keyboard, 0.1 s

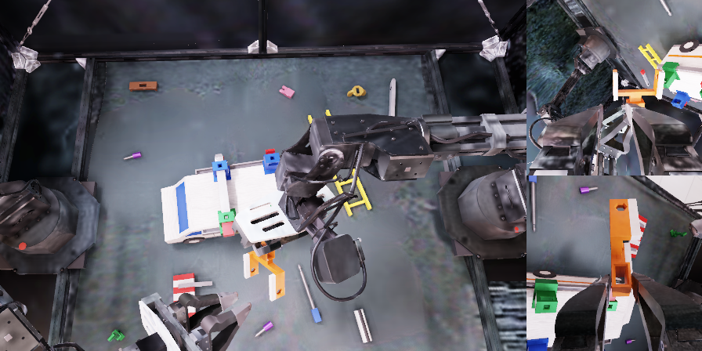R 9 571 91, -26 88 -41, -81 -43 -39, 16. L -30 545 8, 79 47 39, -61 61 51, 25. Camera 822, 1 94 34, 100 -1 0

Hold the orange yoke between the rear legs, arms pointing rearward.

R> a1 s1 x16 L> x1
